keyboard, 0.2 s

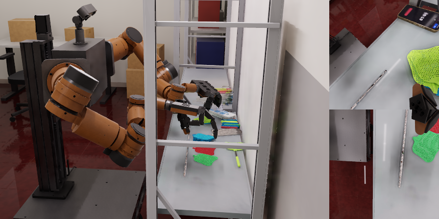R 140 708 1613, -1 100 0, -70 -1 71, 112, tips -94 -58 161, -150 -178 145, -125 -198 142, -37 -90 43, -19 -109 35. L 244 766 2102, -20 98 4, 19 0 98, 127, tips -94 55 163, -162 190 137, -137 212 133, -37 90 43, -18 109 34. Camera 851, 0 34 94, 100 0 0

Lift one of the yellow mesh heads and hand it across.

R> x1 L> a12 f8 w11 i1 q2 j4 x1
